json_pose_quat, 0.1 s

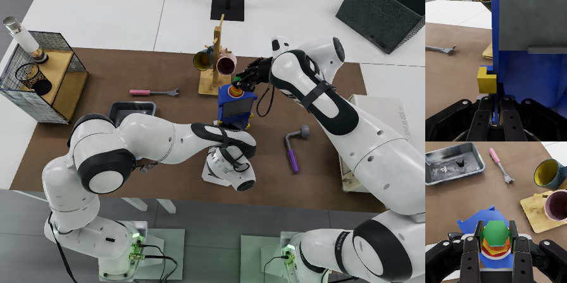R 526 -52 333, 22 68 -70, 94 -34 -3, 35. L 484 -2 91, 89 29 -34, 30 -95 0, 6. Camera -40 12 1045, 41 1 -91, 6 -100 1
{"right": {"position": [0.526, -0.052, 0.333], "rotation": [0.233, -0.759, -0.524, -0.307], "gripper": 0.035}, "left": {"position": [0.484, -0.002, 0.091], "rotation": [0.090, -0.810, -0.124, -0.566], "gripper": 0.006}}

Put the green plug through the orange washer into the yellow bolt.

{"right": {"position": [0.524, -0.052, 0.329], "rotation": [0.234, -0.758, -0.527, -0.306], "gripper": 0.000}, "left": {"gripper": 0.000}}
